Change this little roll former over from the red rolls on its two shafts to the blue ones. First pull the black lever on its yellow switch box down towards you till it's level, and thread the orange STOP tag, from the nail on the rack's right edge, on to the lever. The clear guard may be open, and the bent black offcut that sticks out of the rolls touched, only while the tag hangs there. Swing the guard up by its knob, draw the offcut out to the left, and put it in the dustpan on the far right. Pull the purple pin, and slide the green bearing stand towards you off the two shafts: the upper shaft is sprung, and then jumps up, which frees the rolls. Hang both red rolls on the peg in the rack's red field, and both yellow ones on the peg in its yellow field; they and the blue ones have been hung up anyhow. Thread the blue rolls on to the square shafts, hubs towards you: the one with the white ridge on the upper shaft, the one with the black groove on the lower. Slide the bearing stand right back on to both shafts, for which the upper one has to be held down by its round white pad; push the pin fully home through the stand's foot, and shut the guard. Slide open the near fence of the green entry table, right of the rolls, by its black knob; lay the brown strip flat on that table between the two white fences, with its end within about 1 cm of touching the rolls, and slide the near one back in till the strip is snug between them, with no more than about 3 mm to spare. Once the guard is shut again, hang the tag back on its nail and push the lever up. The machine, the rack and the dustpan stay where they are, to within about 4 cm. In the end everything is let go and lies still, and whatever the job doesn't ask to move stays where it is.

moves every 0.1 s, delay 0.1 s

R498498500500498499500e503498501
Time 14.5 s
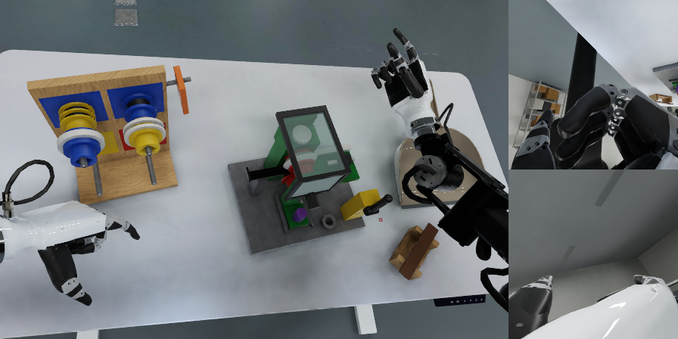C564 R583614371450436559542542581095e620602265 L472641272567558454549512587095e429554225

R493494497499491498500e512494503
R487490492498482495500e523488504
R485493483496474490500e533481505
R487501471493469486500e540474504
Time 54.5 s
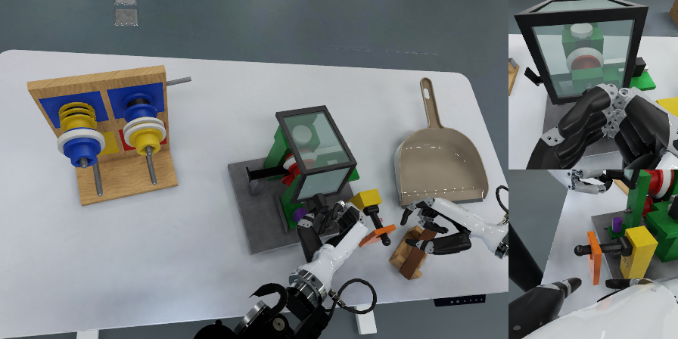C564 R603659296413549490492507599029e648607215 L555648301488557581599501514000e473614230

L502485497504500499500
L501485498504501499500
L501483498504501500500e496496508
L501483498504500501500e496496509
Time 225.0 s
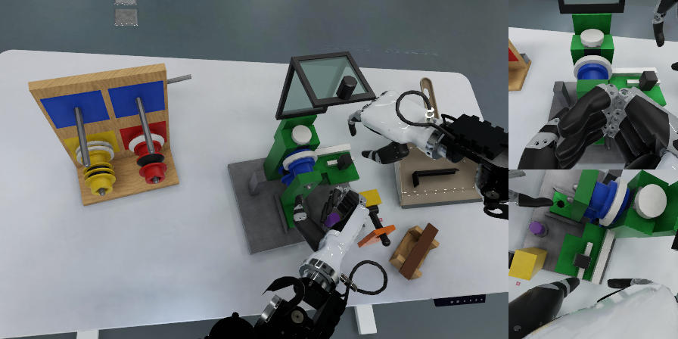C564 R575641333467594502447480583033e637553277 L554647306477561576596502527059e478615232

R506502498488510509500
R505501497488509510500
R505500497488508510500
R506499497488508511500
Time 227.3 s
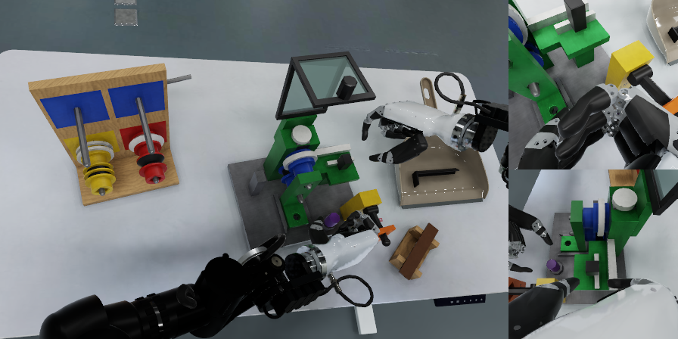C564 R579640330438577484473499596033e644557273 L570664299515578561597501474060e476606247

L499502502497504500500e500488516
Le500488515
Le500488515
L500499502e500488515
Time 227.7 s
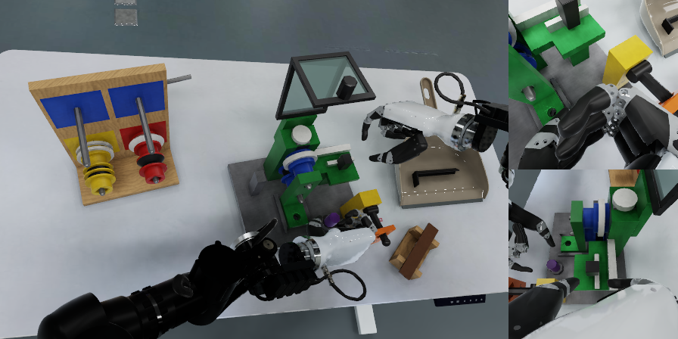C564 R579640330438577483473499596033e644557273 L569665299519580557595500469060e476606248

L500499502e500488515
Le500488515
Le499488515
Le499488515
Le499488515
L501504503500500500481
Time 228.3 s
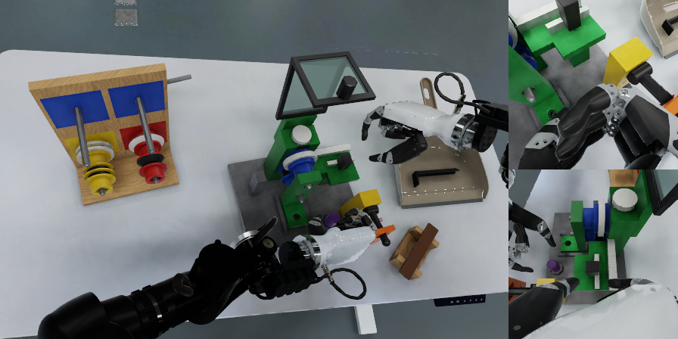C564 R579640330438577483473499596033e644557273 L569664299519580557595500469060e476606248

L502508506500500500481
L503510508500500500492
L504510507e515509492
L503506504e512511488
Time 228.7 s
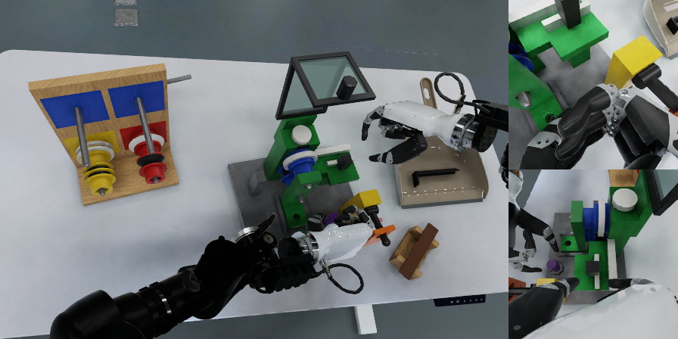C564 R579640330438577483473499596033e644557273 L570667303518580557595500469045e479607248

L504511497
L503510501
L502506503
L502503502e508505493
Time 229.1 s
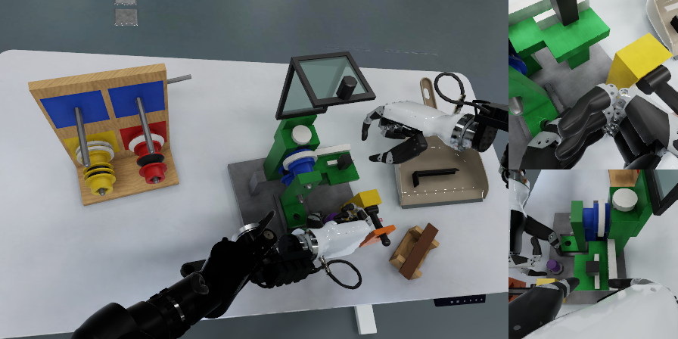C564 R579640330438577483473499596033e644557273 L571671304518580557595500469045e483609246

L502503502e506504495
L502506496499500500466
L500500501500500500466
L500499501500500500491
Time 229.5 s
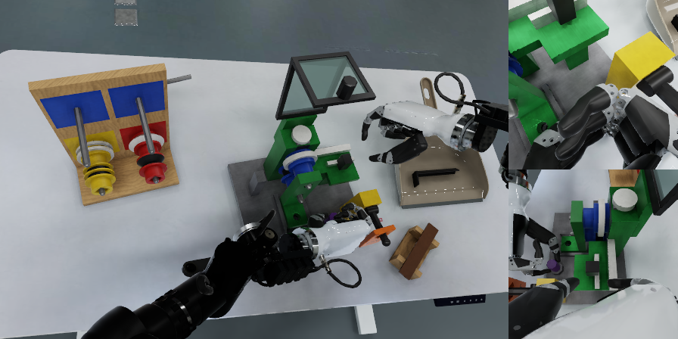C564 R579640330438577483473499596033e644557273 L571671304519580557595500469021e485609245

L500500500500500500492
L499500500500500500492
L500494500
L500488500
L500486500
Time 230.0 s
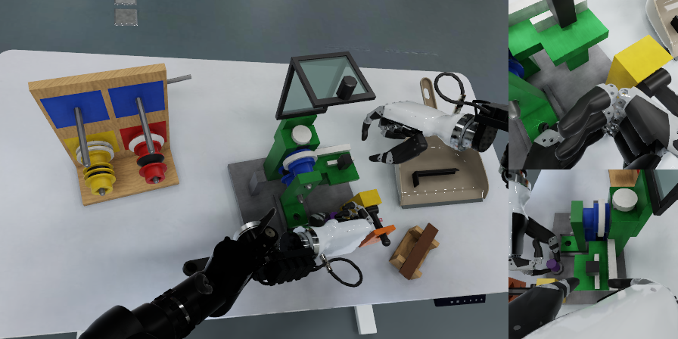C564 R579640330438577483473499596033e644557273 L571670304518580556595500469021e485609245

L499487500e496505492
L499486500e497505490
L501490495
L500494498
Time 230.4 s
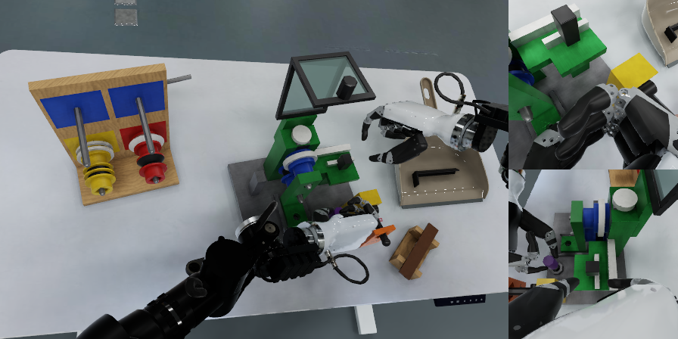C564 R579640330438577483473499596033e644557273 L571664305519580557595500469021e483610243

hold
hold
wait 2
L489500502500497500490e491500498
L465500505501492500490e472498493
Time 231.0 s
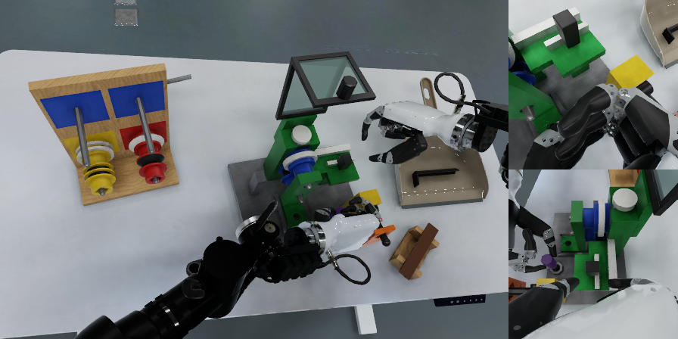C564 R579640330438577483473499596033e644557273 L571663305518580557595500470021e481610243

L445501504501488500490e458494489
L449503501500490501490e463493489
L473503500500496502490e482496494
L493501500
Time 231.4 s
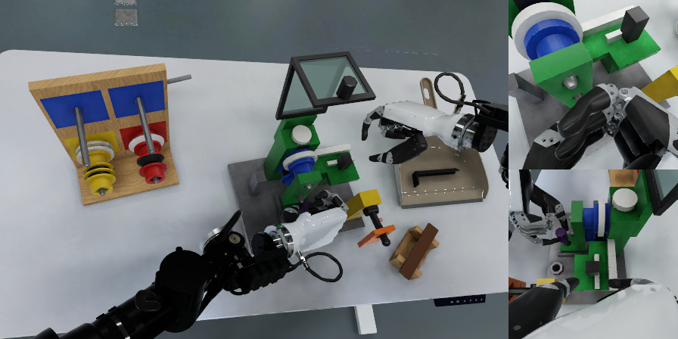C564 R579640330438577483473499596033e644557273 L554663306511580559598500482021e469609240

hold
hold
hold
L499503499
L498507499
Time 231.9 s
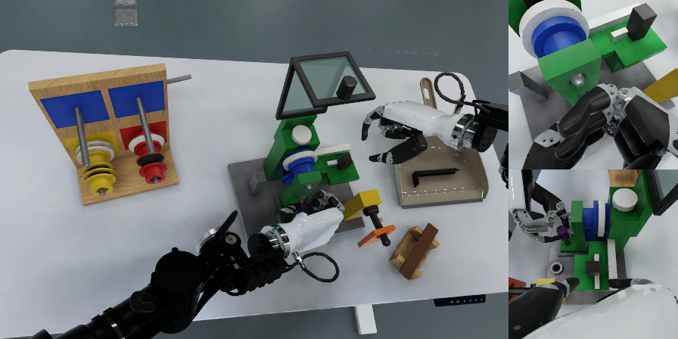C564 R579640330438577483473499596033e644557273 L554663306511580559598500482021e469609239

L498508498
L500507498e508509488
L501507499e510511486
L502510496
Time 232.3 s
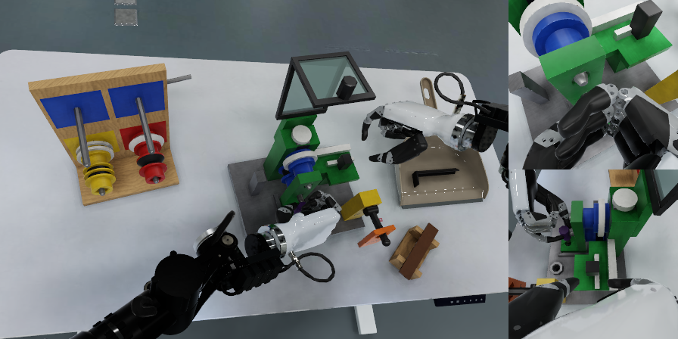C564 R579640330438577483473499596033e644557273 L553665306510579560598501482021e470610237

L502506497
L501505499
L501506499
L501506499e507504495
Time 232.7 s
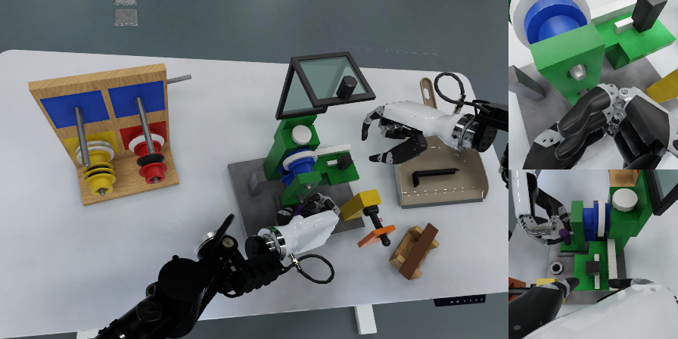C564 R579640330438577483473499596034e644557273 L553667306511580560598500482021e472612235

L501506499e507505494
L501507498
L501504499
L501503500
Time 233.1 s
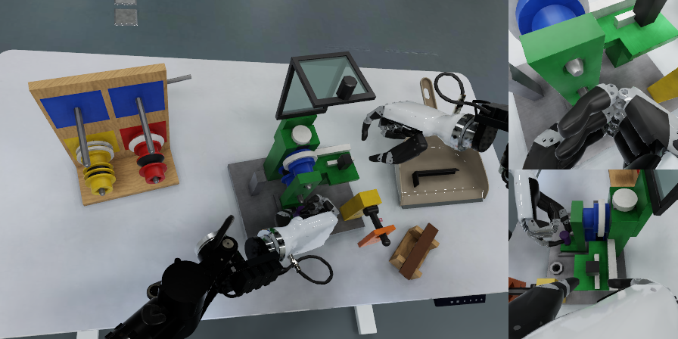C564 R579640330438577483473499596034e644557273 L553669306510580559598501482021e474613234

L501504500
L501504500
L501503499
L501503500
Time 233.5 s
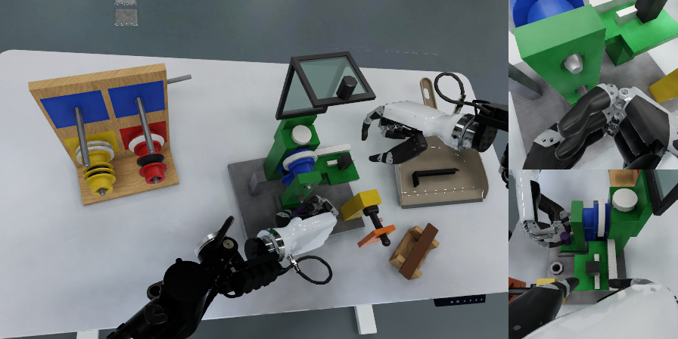C564 R579640330438577483473499596034e644557273 L553670306510580559598500482021e474613234

L500503500
L500504500
L500504500
L500504500
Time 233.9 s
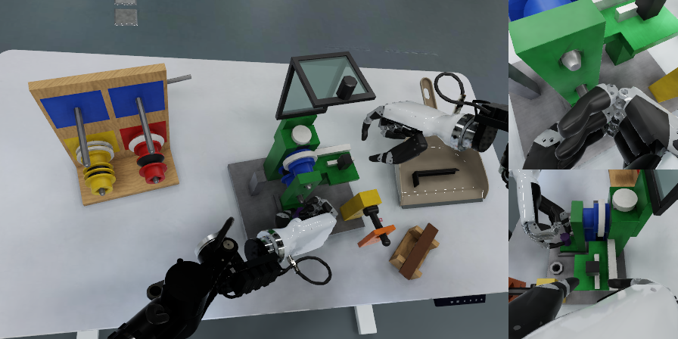C564 R579640330438577483473499596034e644557273 L554671306511580559598500482021e475613234

L500504500
L500503500
hold
hold
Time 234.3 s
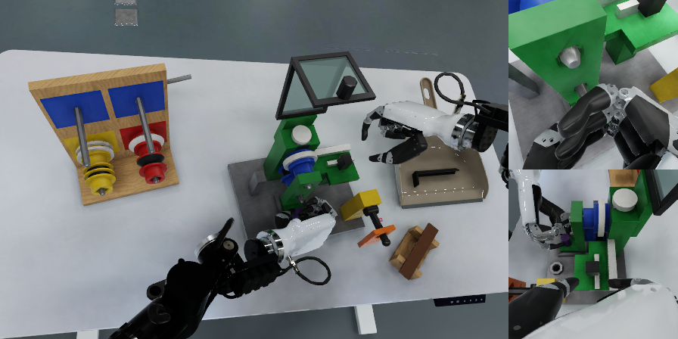C564 R579640330438577483473499596034e644557273 L554672306511580559598500482021e475613234

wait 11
L499501499499500500524
L499501499499500500524
L499501500500500500513
L501499501500500499505
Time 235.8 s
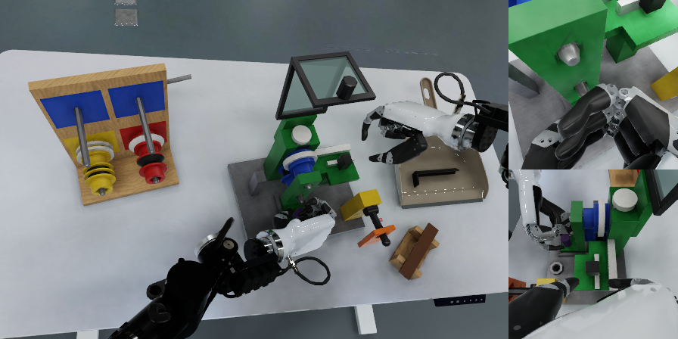C564 R579640330438577483473499596034e644557273 L553672306510580559598500482034e475613235

hold
hold
hold
L500494497
L499490493
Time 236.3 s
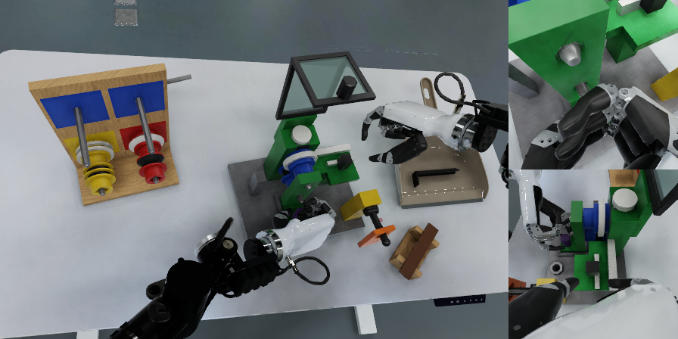C564 R579640330438577483473499596034e644557273 L554672306511580559598500482035e475613234

L497490490
L497494493
L497496495500499500462
L498496496500499501462
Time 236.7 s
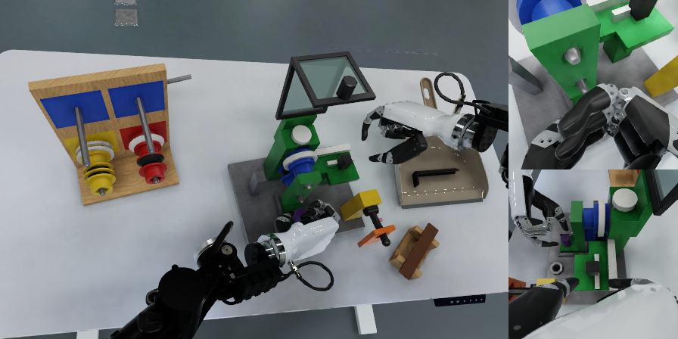C564 R579640330438577483473499596034e644557273 L553668303511580559598500482023e472613232

L498498496500500501492
L499500498
L499501499
hold
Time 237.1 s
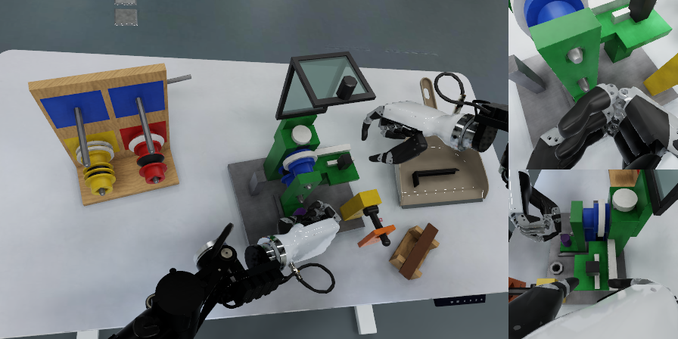C564 R579640330438577483473499596034e644557273 L553667302510580559598500482000e472613231

hold
L506502495e502501499
L521503484e508503499
L538502471e514505499
L546498465e518506498
L541494467e518505498
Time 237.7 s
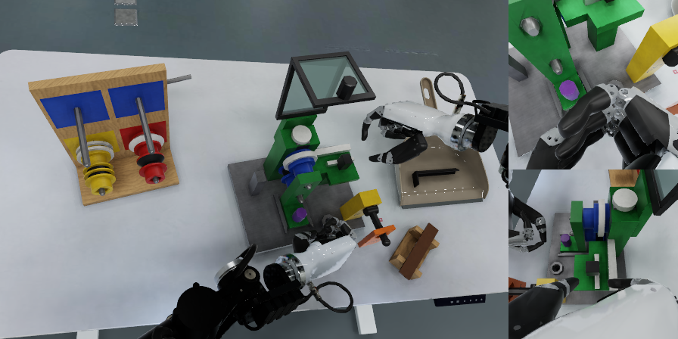C564 R579640330438577483473499596034e644557273 L563669294509580559598502482000e475614231

L528494477e512503499
L513496491e506501499
L504498499
hold
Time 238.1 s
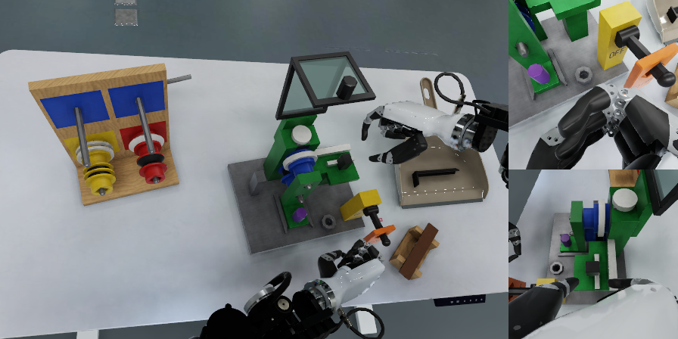C564 R579640330438577483473499596034e644557273 L572667286510580559598501482000e479615231

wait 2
L498495505501499500500e499499502
L494482518505498502500e496496508
L488462535510495504500e492492517
L483441547514493505500e489487526
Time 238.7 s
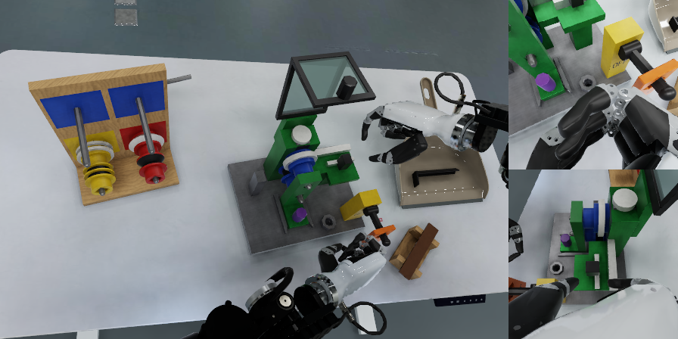C564 R579640330438577483473499596034e644557273 L570662291507578563599503485000e478614233

L479424550517491505500e487482531
L475410547518489504500e487478534
L473402537517488502500e486474535
L473400524516489499500e487470534
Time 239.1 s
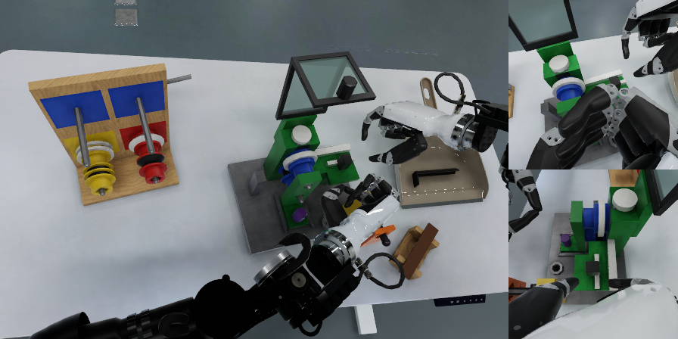C564 R579640330438577483473499596034e644557273 L561631309491563577599511503000e473607244

L475406510514491497500e487469530
L477418500511493496500e489470526
L482434493508495495500e492473521
L487451491506497495500e494478515
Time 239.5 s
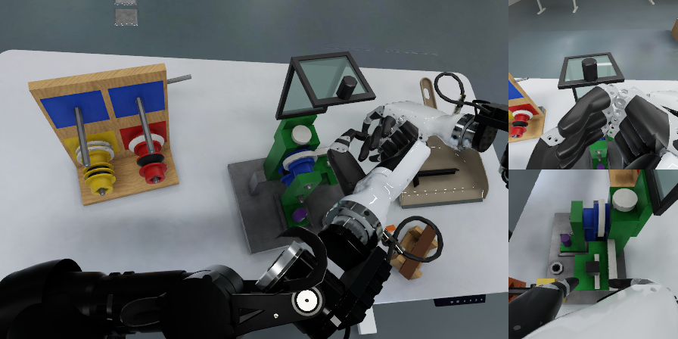C564 R579640330438577483473499596034e644557273 L550596312482551584598505518000e469596255

L492471493504499497500e496486509
L497488497e498493504
L499497500
hold
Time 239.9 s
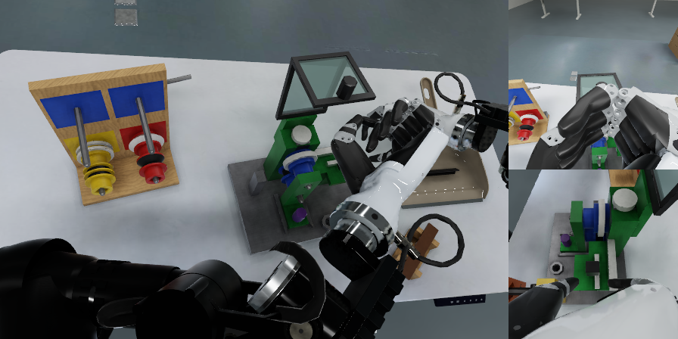C564 R579640330438577483473499596034e644557273 L547586310482547586598500520000e467591259

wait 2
L501499506e501500501
L501497521502499501500e503502500
L500497538502499502500e506505499
L498501547e507507497
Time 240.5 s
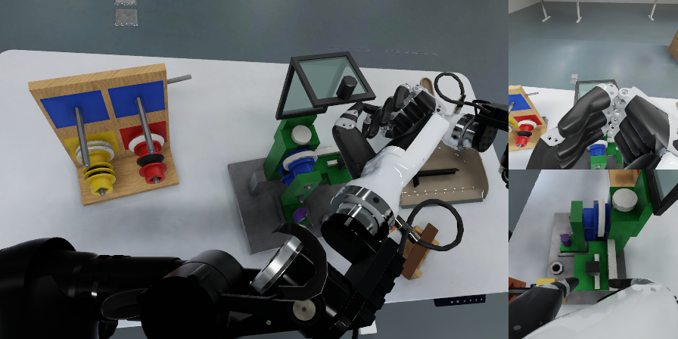C564 R579640330438577483473499596034e644557273 L548585316482545587598501520000e468592259

L494505548e507508497
L492508540497500499500e506507497
L494508525497500498500e504505498
L498506510e502503499
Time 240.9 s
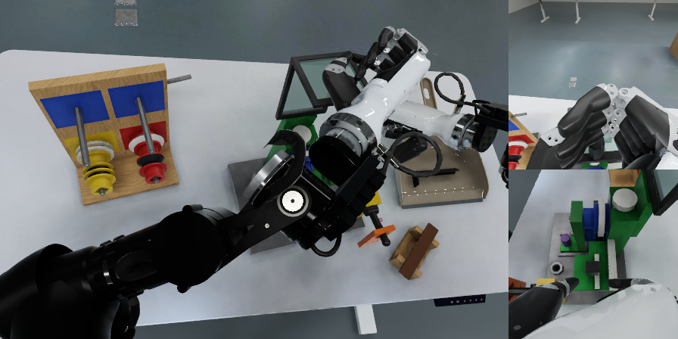C564 R579640330438577483473499596034e644557273 L545585333482546587598501520000e470594258

L500503502
hold
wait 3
L500507498
L501513497
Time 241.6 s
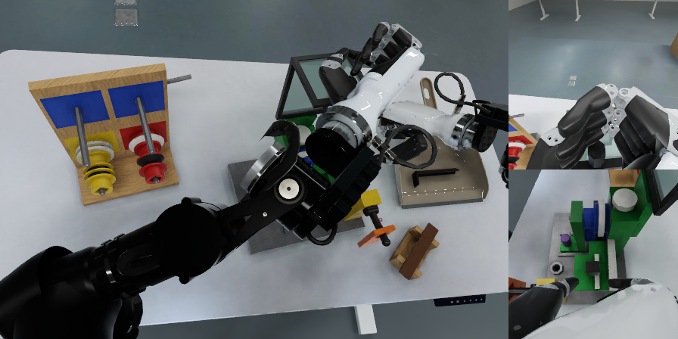C564 R579640330438577483473499596034e644557273 L545586335482547586598500520000e471595257

L501511497
L500510498
L500512497
L501516497
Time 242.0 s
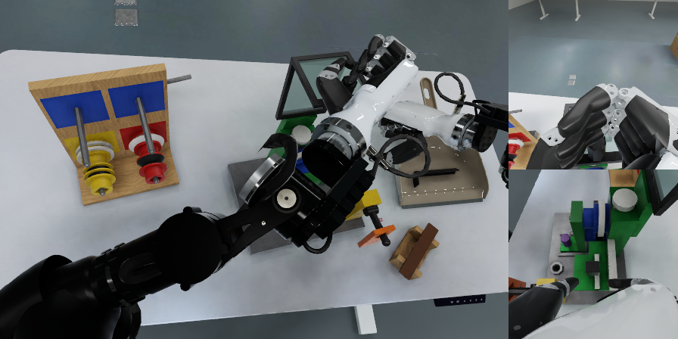C564 R579640330438577483473499596034e644557273 L545590334482547587598500520000e470597256

L500511498
L501505495
L502500492
L504501489
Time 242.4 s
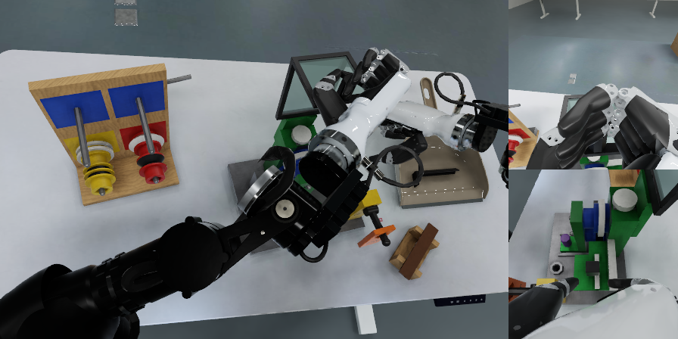C564 R579640330438577483473499596034e644557273 L546594332482547586598500520000e470598254

L504503487e497499500
L504504486e497498500
L503502487
L502500491
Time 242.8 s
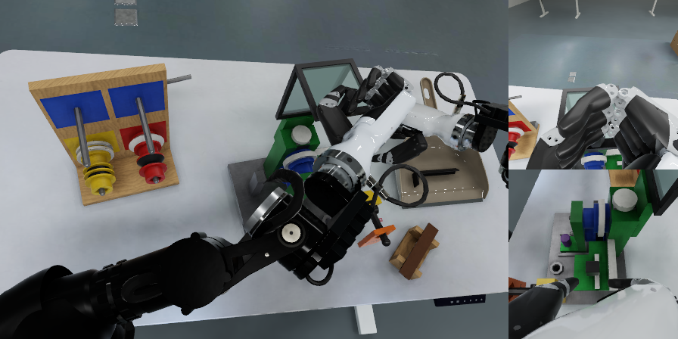C564 R579640330438577483473499596034e644557273 L547596327482548586598501520000e470599253

L502501491
L503502489
L503504488
L503504487e498499500
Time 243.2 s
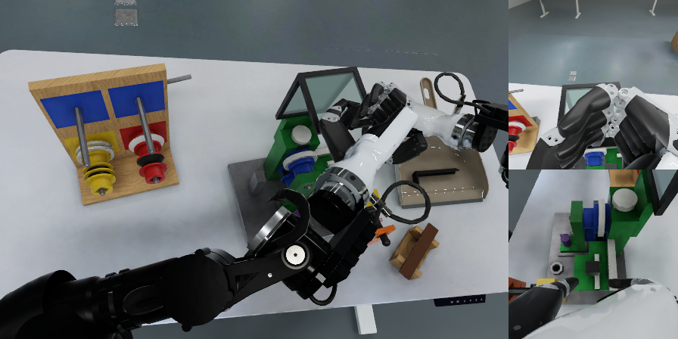C564 R579640330438577483473499596034e644557273 L549598323482548586598501520000e470600252

L502502491e497496503
L502501493
L502503491
L503505489
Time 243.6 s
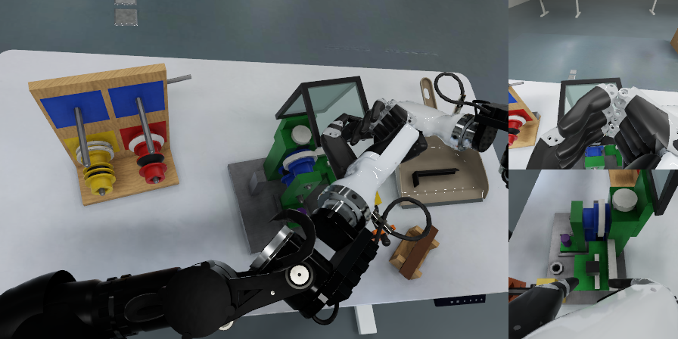C564 R579640330438577483473499596034e644557273 L550601319482548586598501520000e469600252

L503505488
L502503491
L502504492
L503507491
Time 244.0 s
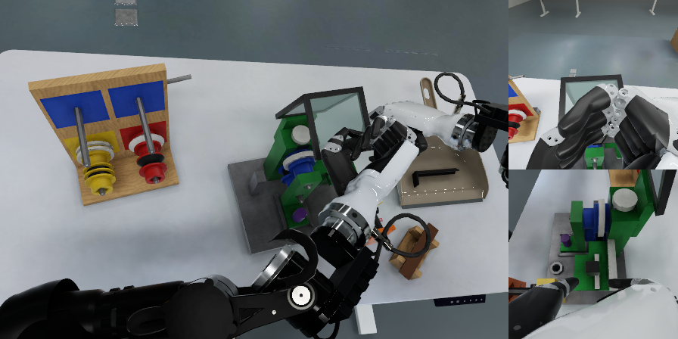C564 R579640330438577483473499596034e644557273 L551603315482547586598501520000e469602250

L503508489
L503509489
L502506492
L502507493
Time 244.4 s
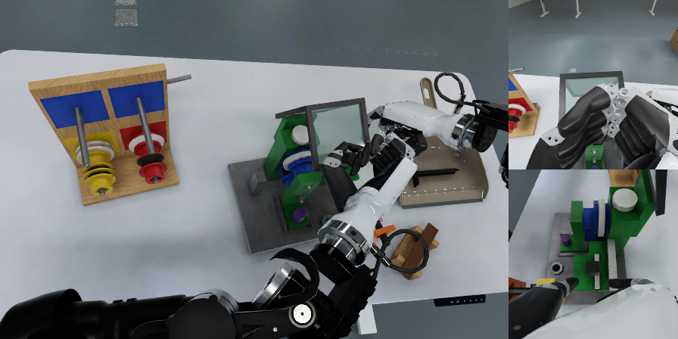C564 R579640330438577483473499596034e644557273 L552607311482547586598501520000e470604248

L503509492
L503512491
L503513491
L501509494
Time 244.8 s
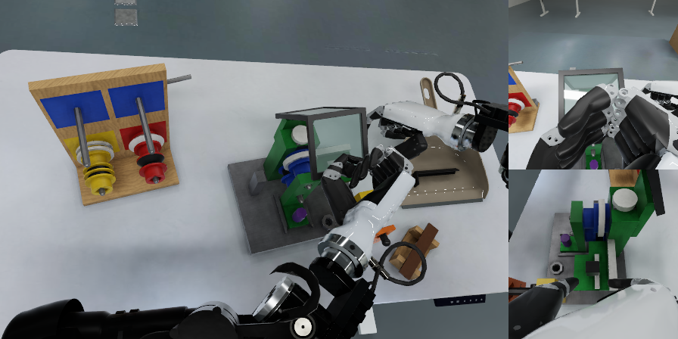C564 R579640330438577483473499596034e644557273 L553610308482547587598500520000e470605245

L501510495
L501512494e502508488
L502515493498500501500e503509487
L502516492
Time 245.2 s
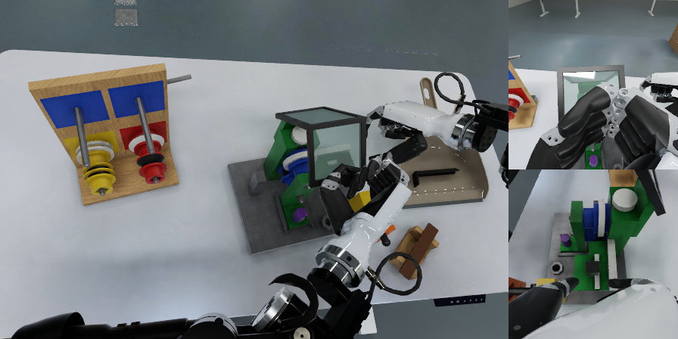C564 R579640330438577483473499596034e644557273 L553614306482547587598500520000e471608242

L501510495
L501511496498500499500
L501513496
L501516495
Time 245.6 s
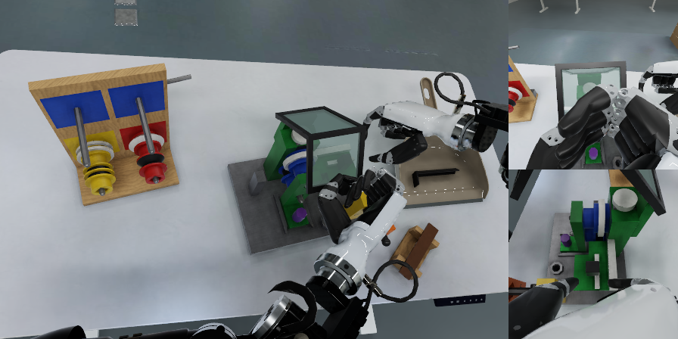C564 R579640330438577483473499596034e644557273 L554619304482549586598500520000e471610239

L501516495498500500500
L501511496
L501512496498500500500
L501514497
